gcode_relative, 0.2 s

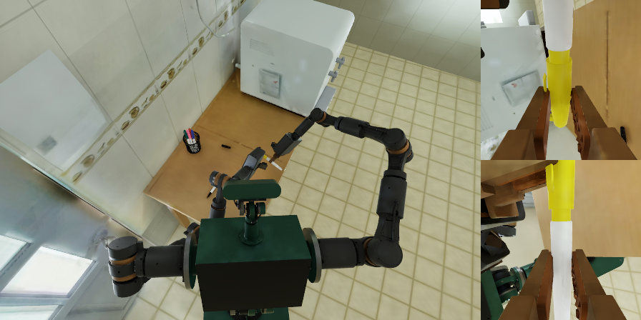R 431 -133 220, -37 61 -70, 49 -51 -71, 10. L 458 -83 220, 72 -49 -49, -34 35 -87, 12. Camera -119 46 1204, 49 -3 -87, -5 -100 1

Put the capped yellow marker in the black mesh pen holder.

T1 G91 G1 X-0.2 Y0.8 Z-0.3 A0.0 B0.0 C0.0 S0.0
T2 G91 G1 X-0.4 Y-0.5 Z0.6 A0.0 B0.0 C0.0 S0.0
